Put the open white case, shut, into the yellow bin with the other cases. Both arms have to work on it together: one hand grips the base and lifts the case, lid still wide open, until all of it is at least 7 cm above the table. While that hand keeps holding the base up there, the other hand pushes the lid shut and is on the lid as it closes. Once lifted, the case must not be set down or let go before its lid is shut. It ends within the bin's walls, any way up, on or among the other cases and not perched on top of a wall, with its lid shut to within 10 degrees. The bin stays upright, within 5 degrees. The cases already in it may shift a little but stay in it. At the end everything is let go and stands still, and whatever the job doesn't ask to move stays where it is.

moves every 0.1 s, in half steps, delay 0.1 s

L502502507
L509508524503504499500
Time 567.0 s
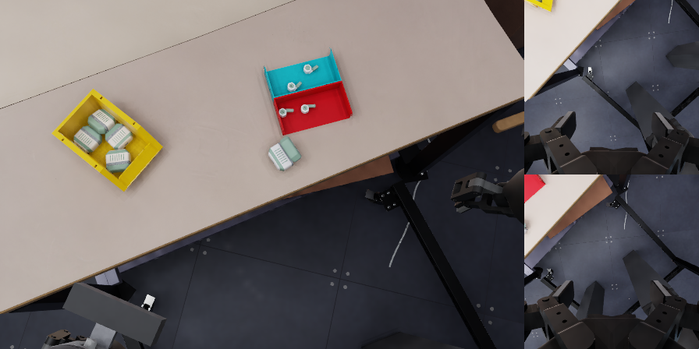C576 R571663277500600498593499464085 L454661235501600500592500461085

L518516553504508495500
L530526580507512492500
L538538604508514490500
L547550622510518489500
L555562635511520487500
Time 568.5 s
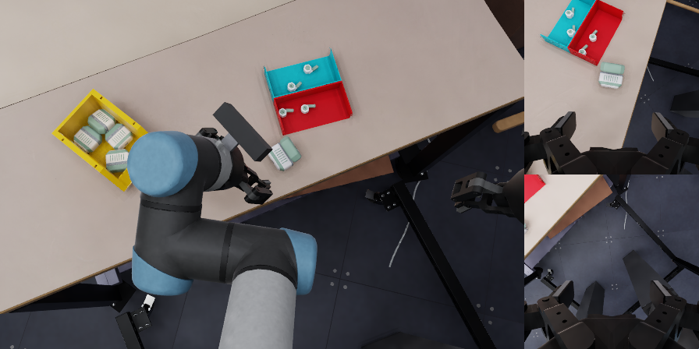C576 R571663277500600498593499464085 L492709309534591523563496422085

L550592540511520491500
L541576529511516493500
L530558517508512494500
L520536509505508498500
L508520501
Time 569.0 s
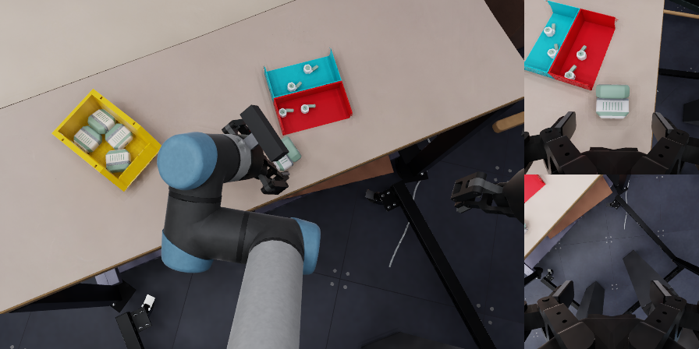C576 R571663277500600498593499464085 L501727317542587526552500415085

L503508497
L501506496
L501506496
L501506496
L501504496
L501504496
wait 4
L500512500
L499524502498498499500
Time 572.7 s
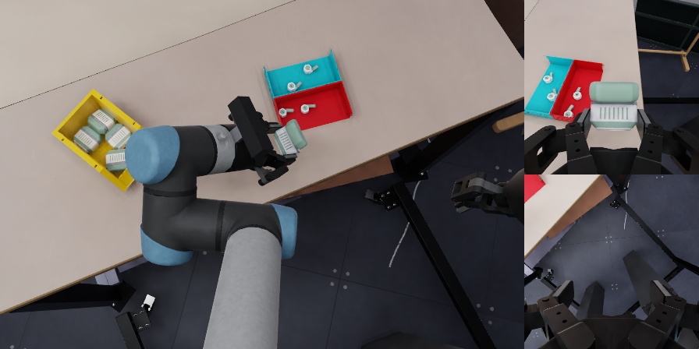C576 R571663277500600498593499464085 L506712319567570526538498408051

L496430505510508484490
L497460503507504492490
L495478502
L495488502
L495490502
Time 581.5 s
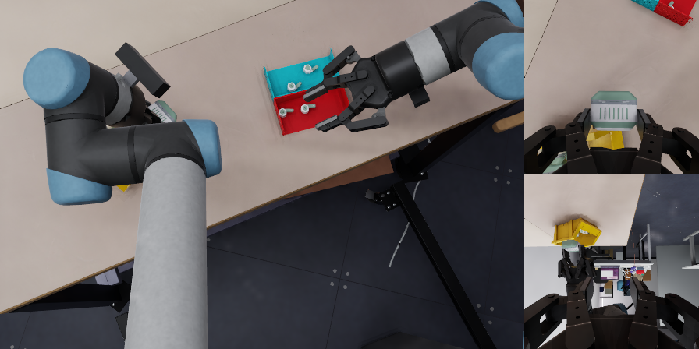C576 R516686324413538469534500406043 L444715331519597514568497427051

L364500464475484530490
L414500473483490519490
L461506485491496508490
L487508494
L495510496
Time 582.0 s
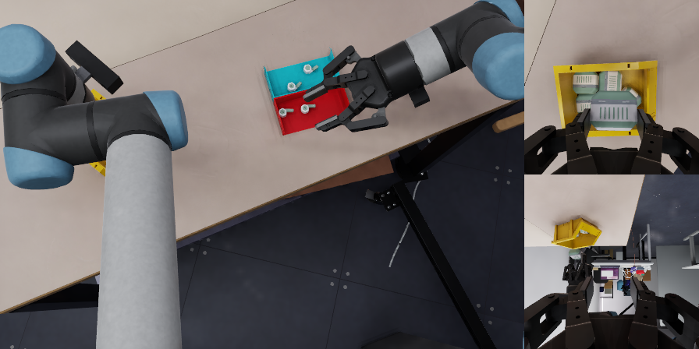C576 R516686324413538469534500406043 L422713326500600501574500433051

L495510496
L495510496
L495510496
L495508496
L497504497
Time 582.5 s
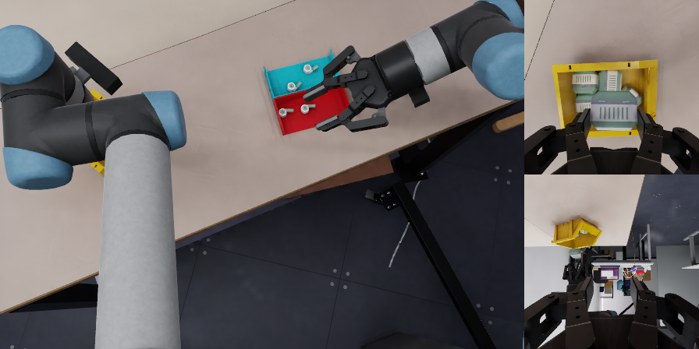C576 R516686324413538469534500406043 L421714326500600500574500433051

hold
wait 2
L497508501500496500490
L495512502500494500490
L494520504499492502490
L494520504499492502490
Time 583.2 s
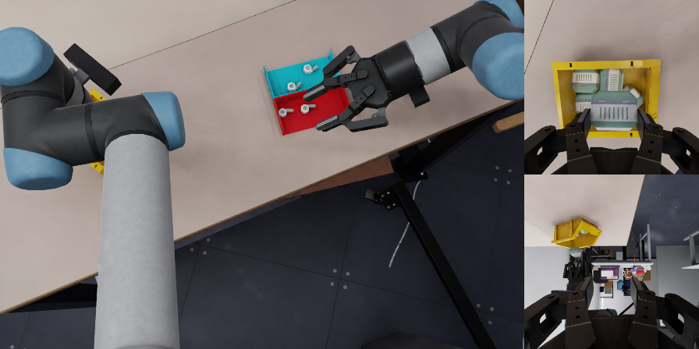C576 R516686324413538469534500406043 L421716326500600500576500435051

L496524505
L499526504
L501530503
L499532502
L500526500
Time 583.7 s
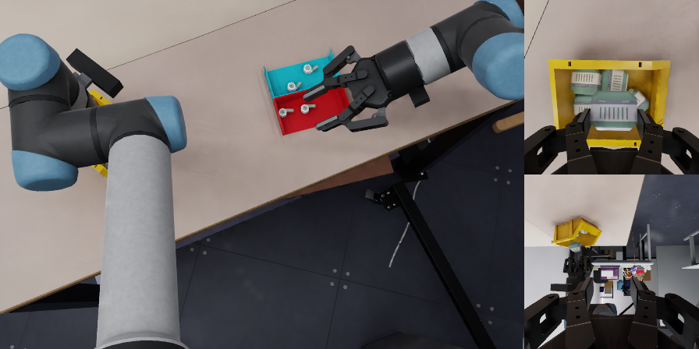C576 R516686324413538469534500406043 L420721327500600499578500438051

L500526500
L502528501
L502528501
L502524501
L502522501
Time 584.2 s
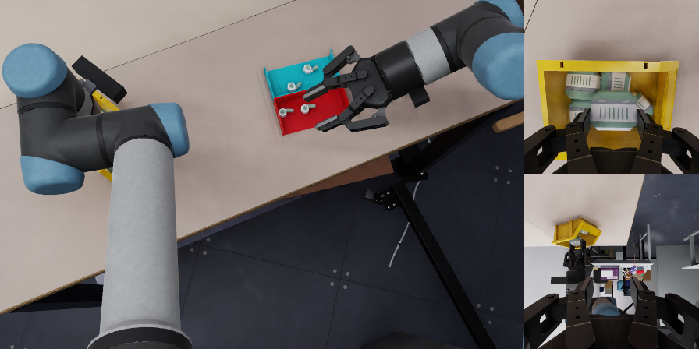C576 R516686324413538469534500406043 L420727327499600499578500438051

L502520501
L502516501
L502512501
L502508501
L502504501500500500514
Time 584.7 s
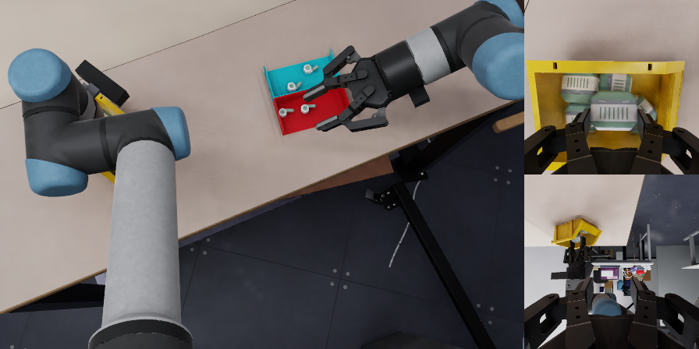C576 R516686324413538469534500406043 L420731327499600499578500438051

L502502501500500500514
L502500501500500500514
L502500501500500500507
L502496501
L502494501
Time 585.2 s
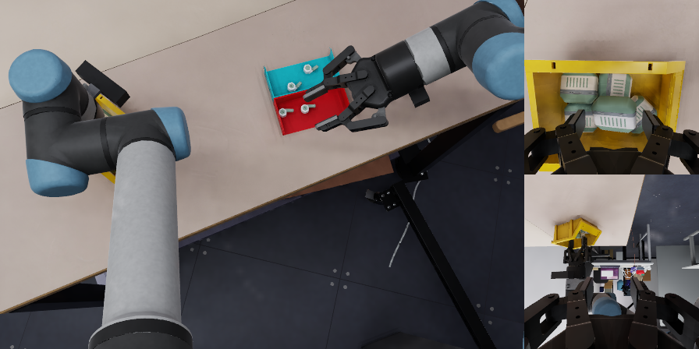C576 R516686324413538469534500406043 L420731327500600499578500438065

L502478501
L502460501
L501432503
L501416504
L501404504
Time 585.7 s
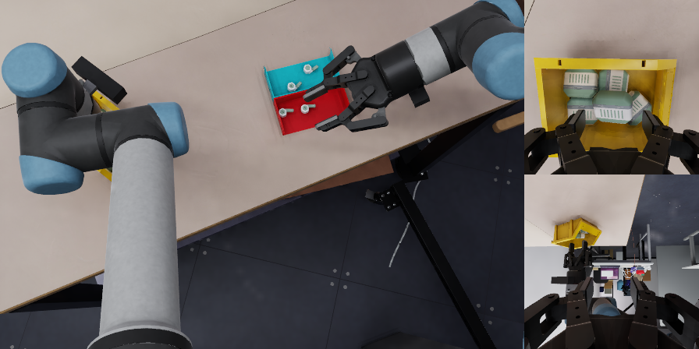C576 R516686324413538469534500406043 L420725326500600498578499438065

L501404504
L501434503
L501466504
L501488503
L501490503
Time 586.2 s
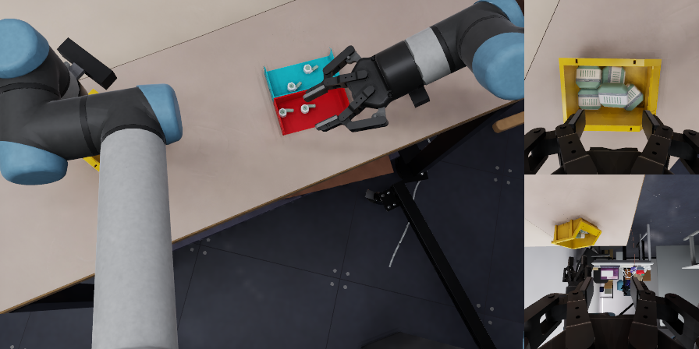C576 R516686324413538469534500406043 L420712326500600499578499438065

L501490503
L501490503
L501492503
L502496501
hold
hold
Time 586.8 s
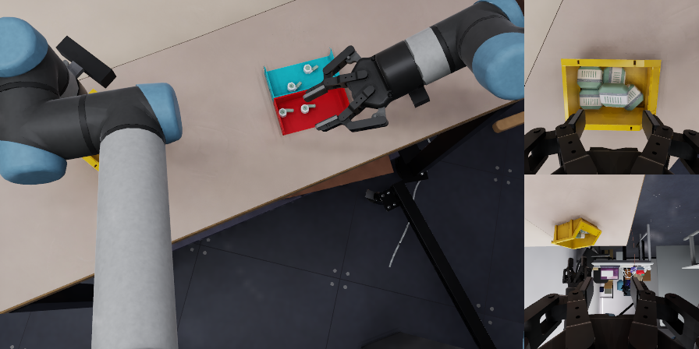C576 R516686324413538469534500406043 L420711327500600499578500438065

hold
hold
hold
hold
hold
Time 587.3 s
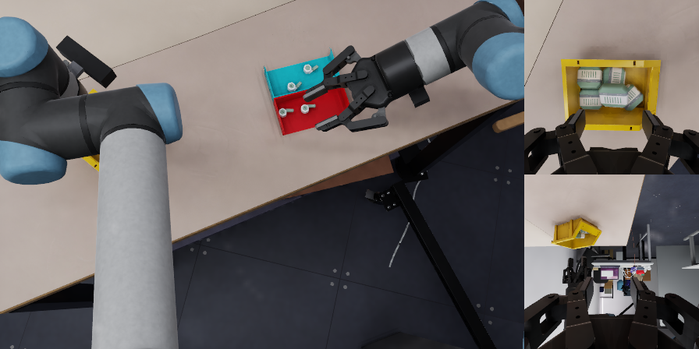C576 R516686324413538469534500406043 L420711327500600499578500438065

hold
hold
hold
hold
hold
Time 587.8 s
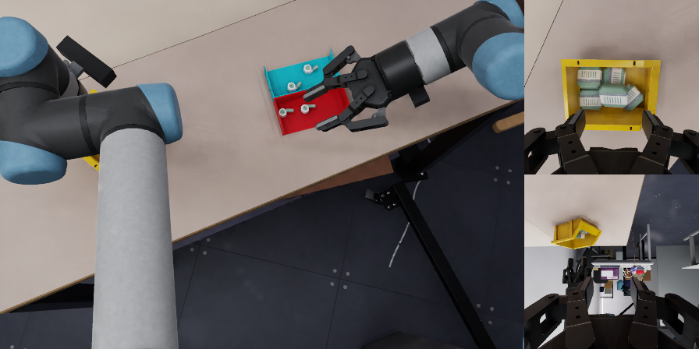C576 R516686324413538469534500406043 L420711327500600499578500438065

done
